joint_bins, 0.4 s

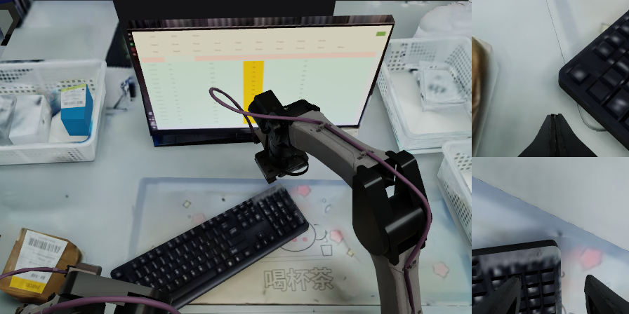R joints 27 122 102 -61 8 3, 409 -41 96, 21 -4 -98, 40 -91 12, 46. L joints 79 77 26 -41 47 94, 150 359 52, 72 -15 -68, -24 -97 -3, 0. Camera -119 77 883, 59 -2 -81, -3 -100 0

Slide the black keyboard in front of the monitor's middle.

138 163 179 100 134 136 106 128 128 128 128 128 128 0
